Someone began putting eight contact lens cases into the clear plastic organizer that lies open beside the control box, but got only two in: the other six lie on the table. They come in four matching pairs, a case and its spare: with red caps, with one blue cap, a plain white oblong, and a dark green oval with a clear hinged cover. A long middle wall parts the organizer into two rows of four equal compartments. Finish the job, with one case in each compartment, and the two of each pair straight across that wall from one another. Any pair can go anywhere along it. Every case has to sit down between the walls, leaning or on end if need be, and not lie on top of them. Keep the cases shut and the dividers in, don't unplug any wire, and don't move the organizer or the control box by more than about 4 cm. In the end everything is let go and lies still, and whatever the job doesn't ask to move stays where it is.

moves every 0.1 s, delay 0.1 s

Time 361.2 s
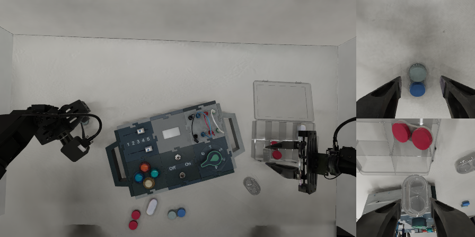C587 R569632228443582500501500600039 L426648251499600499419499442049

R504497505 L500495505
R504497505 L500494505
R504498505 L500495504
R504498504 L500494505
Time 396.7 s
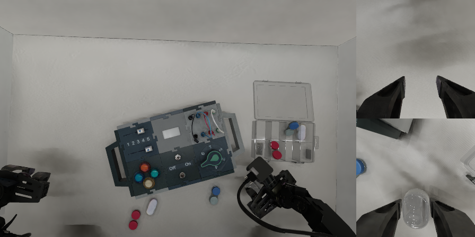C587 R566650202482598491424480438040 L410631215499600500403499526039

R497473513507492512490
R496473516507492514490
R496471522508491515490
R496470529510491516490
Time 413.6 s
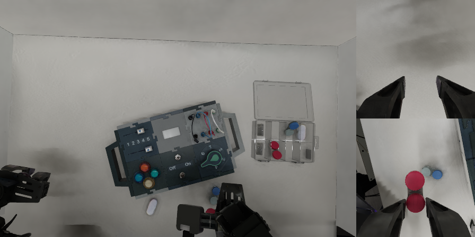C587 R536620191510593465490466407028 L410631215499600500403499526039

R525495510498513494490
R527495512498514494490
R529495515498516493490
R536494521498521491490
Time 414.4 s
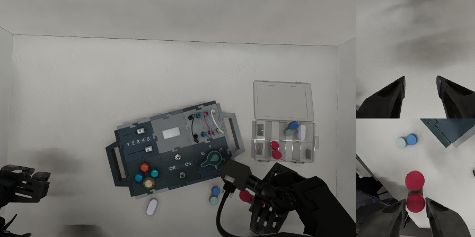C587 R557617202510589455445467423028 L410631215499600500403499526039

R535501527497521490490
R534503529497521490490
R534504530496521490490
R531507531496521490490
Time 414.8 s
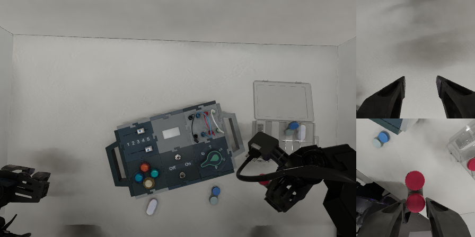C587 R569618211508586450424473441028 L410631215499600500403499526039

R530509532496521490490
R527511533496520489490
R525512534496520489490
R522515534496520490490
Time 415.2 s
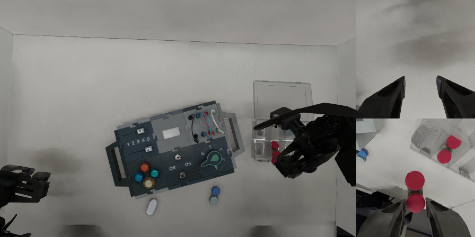C587 R578621221505583444409481464028 L410631215499600500403499526039

R518515533496519490490
R514510524497513493490
R509508520498510494490
R507508518498510495490
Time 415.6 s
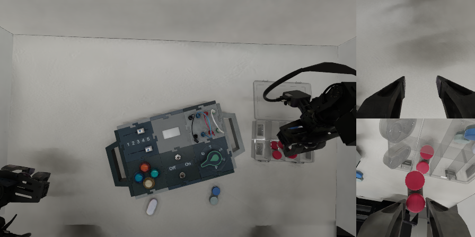C587 R584627231501579439402490484028 L410631215499600500403499526039

R507508518499510495490
R506506515499508496490
R506503512499506497490
R504502510500505497490
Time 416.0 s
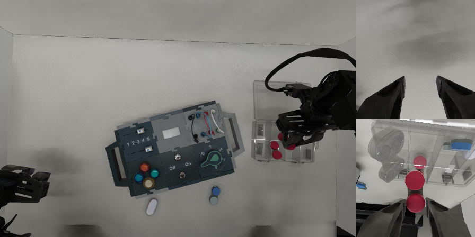C587 R585630236499578437400494494028 L410631215499600500403499526039

R504502510500505497490
R504502509500505497490
R504502509500505497490
R504502509500505497490
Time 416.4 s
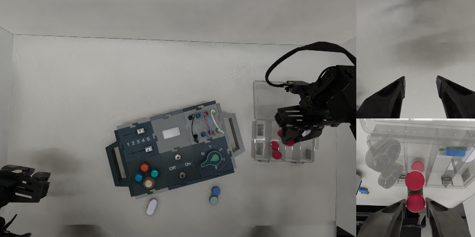C587 R585632238499577436400497499028 L410631215499600500403499526039

R503500508500504498490
R503498505
R503497504
R503497503
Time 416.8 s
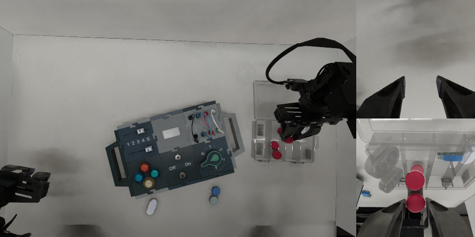C587 R585633240498576435400499502028 L410631215499600500403499526039

R503497502
R503496502
R502497503
R502497502
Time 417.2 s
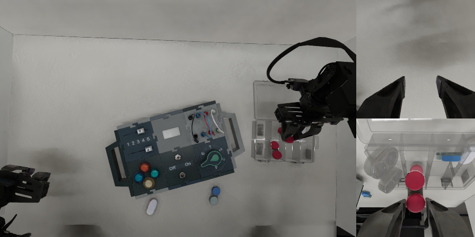C587 R586633240497576435400499503028 L410631215499600500403499526039

R501497501
R500498501
R500498501
hold
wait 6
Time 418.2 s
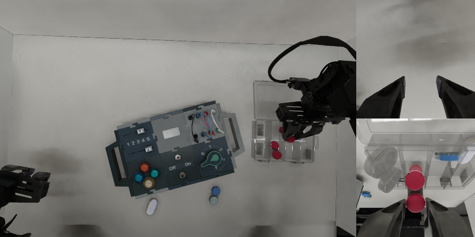C587 R586632240498577436400500503028 L410631215499600500403499526039

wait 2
R500508501
R500515503
R500523503
R500530502
R500531502
R500530502
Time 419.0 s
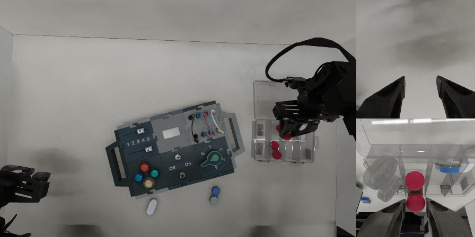C587 R586637242498578437400500503028 L410631215499600500403499526039

R500522501
R500514499
R500510497
R500508497
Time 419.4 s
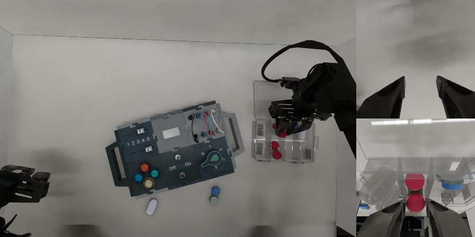C587 R586642243498578437400500503028 L410631215499600500403499526039

R500505498499500500514
R500503498499500500508
R500502498499500500505
hold
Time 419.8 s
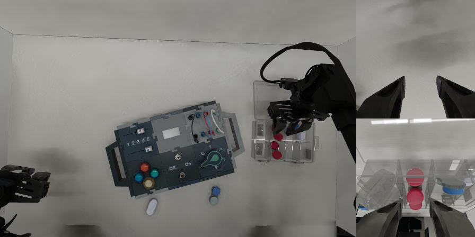C587 R586644243498577436400500503036 L410631215499600500403499526039

hold
hold
R500494499
R500488499
R500480496502500494500
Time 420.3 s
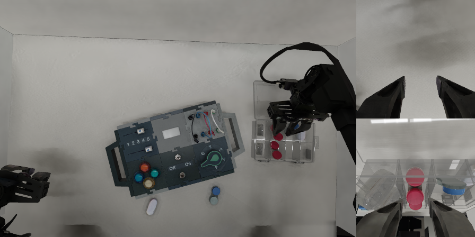C587 R586644242498576436400500503036 L410631215499600500403499526039

R500473493505500488500
R497471486508499483500
R492474480509498482500
R488480475511498481515
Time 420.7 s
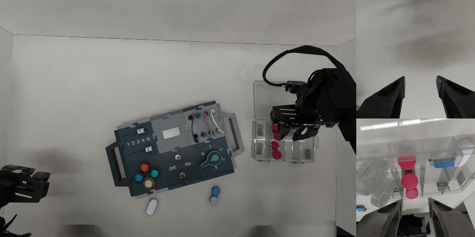C587 R587637238508579439401514506036 L410631215499600500403499526039

R488483473512498481515
R487487470514497483509
R486490469515497484500
R485494469516496485500
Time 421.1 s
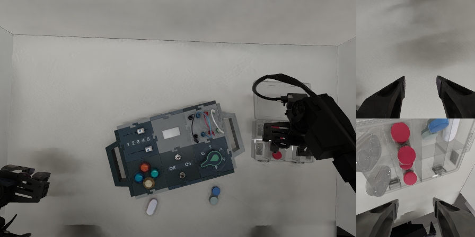C587 R583631229526583451407535510050 L410631215499600500403499526039

R484496467517496486500
R482498467518496489500
R482500467518496490500
R481502467518495493500
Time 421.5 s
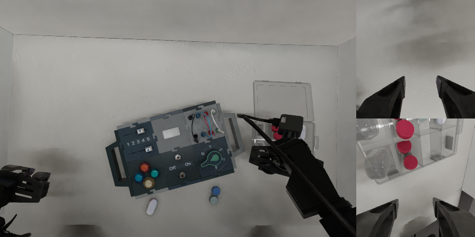C587 R577630218541586470413547517050 L410631215499600500403499526039

R481504467518495494500
R480505469518495497500
R480506470517495498500
R480508471516494501500
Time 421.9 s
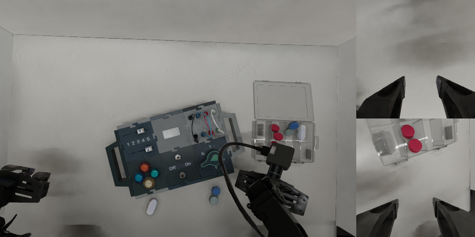C587 R570631207547588493416547527050 L410631215499600500403499526039

R479509471515494502500
R478511472514494504500
R476512473513493505500
R476514475512494507500
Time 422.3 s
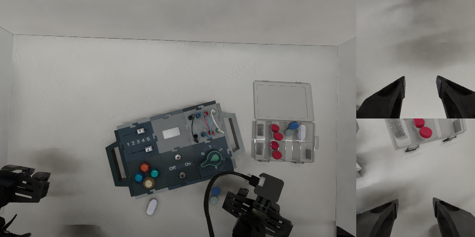C587 R562633198542590513413537532050 L410631215499600500403499526039

R475515476511493508500
R472517478509493509500
R472518479507493510500
R483513485504495506500
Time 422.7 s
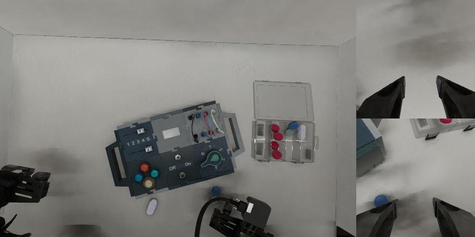C587 R551637191529591529407520532050 L410631215499600500403499526039

R485514489502495505500
R486515491501496505500
R485515492500495506500
R488513492500495504500
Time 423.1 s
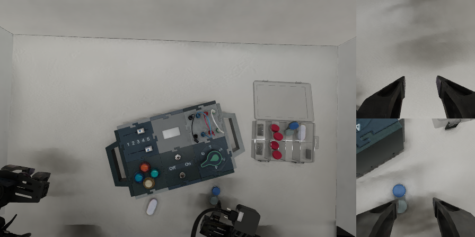C587 R543641189518592534405508530050 L410631215499600500403499526039

R495511493499497502500
R496510494499497501500
R497509496499498501500
R497509496499497501500
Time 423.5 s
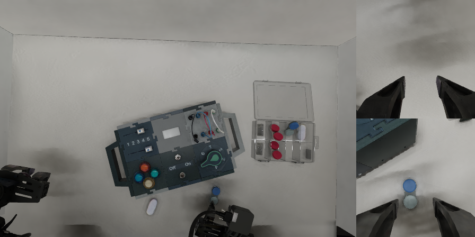C587 R539643188511593535404501528050 L410631215499600500403499526039

R498509496499497501500
R499509495498497500500
R497509496498497500500
R500509495
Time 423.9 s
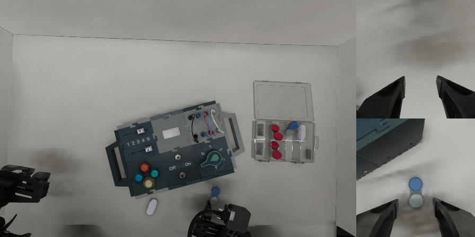C587 R536644188507594534404498526050 L410631215499600500403499526039

R501506496
R502505497
R502505497
R502504497
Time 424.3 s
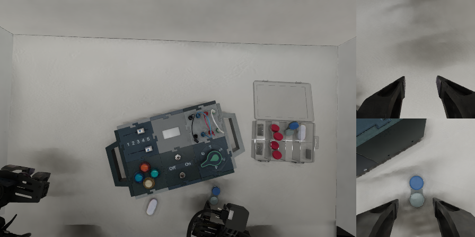C587 R536645188507594534403498526050 L410631215499600500403499526039

R503504497
R502503498
R501502498
hold
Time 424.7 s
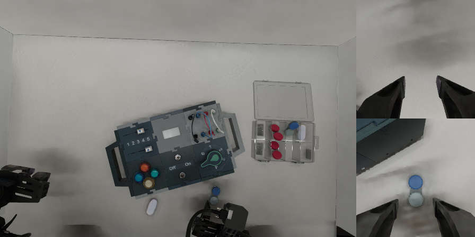C587 R536646187508594533403499525050 L410631215499600500403499526039

hold
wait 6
R501509500
R501518500500501501500
R500522500
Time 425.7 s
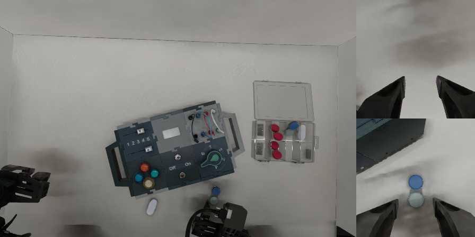C587 R536648187507594534403499525050 L410631215499600500403499526039

R501522499
R502514499
R502507500
R501502500
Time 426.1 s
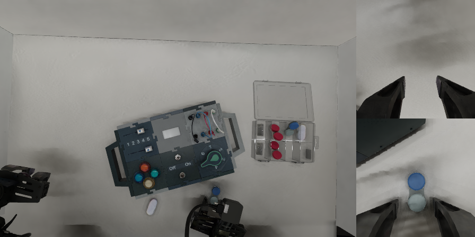C587 R536654187507594533403498525050 L410631215499600500403499526039

hold
hold
hold
R502500500500500499464
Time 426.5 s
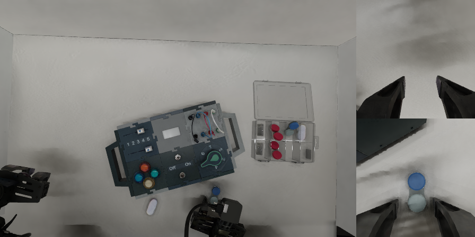C587 R536655187507594533403498525050 L410631215499600500403499526039

R501500500500500499464
R500500501500500500477
R500500501500500500489
R501500500500500500489
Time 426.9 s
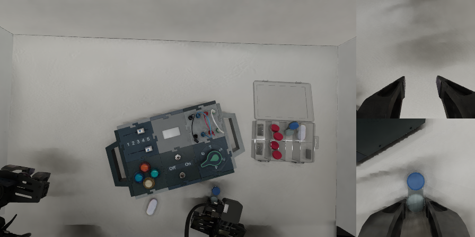C587 R536655187507594533403498525026 L410631215499600500403499526039

R500500500500500500489
R500497501
R500495500
R501488502501501498490
R503482502502501497490
R509475507503502493490
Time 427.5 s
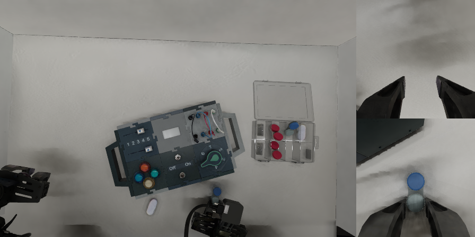C587 R537652187509594534403501525026 L410631215499600500403499526039

R512471510504503489490
R518470515502504486490
R522471518499506485490
R525474520496507486490
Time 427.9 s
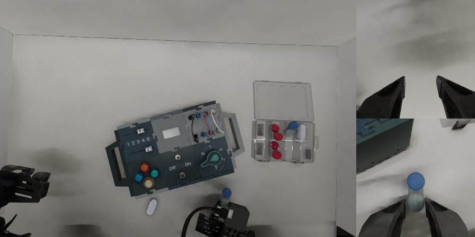C587 R544643190524590535405516526026 L410631215499600500403499526039

R526477521494507487490
R526480521491507488490
R526482521489507489490
R525484521487507492490
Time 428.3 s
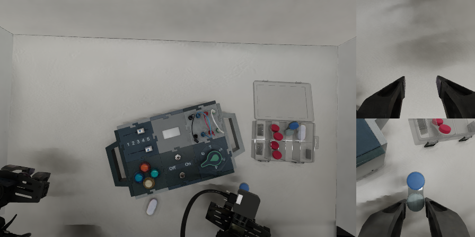C587 R554636196543587525411536528026 L410631215499600500403499526039

R525487520486507493490
R524488521486506496490
R524489521485506498490
R524490520484506500490
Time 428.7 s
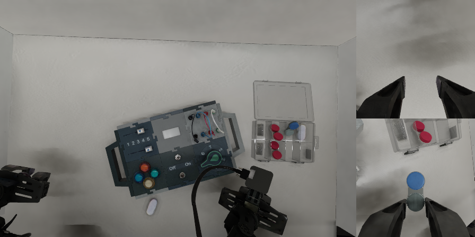C587 R564632202552585505416549525026 L410631215499600500403499526039

R524491521484506501490
R523492521484505504490
R523492521484505506490
R523493522485505508490
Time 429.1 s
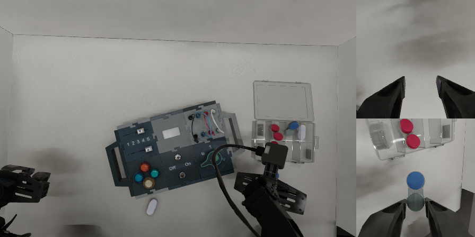C587 R573630207550585483417553516026 L410631215499600500403499526039

R523494521485505510490
R523495522486504512490
R524496522487504514490
R524497522489504516490
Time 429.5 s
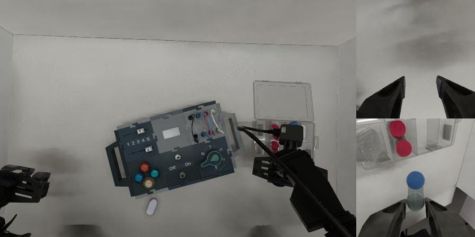C587 R581629213539584463411545508026 L410631215499600500403499526039

R524498523490503517490
R523498523492502518490
R521499521494502517490
R515499517497503513490
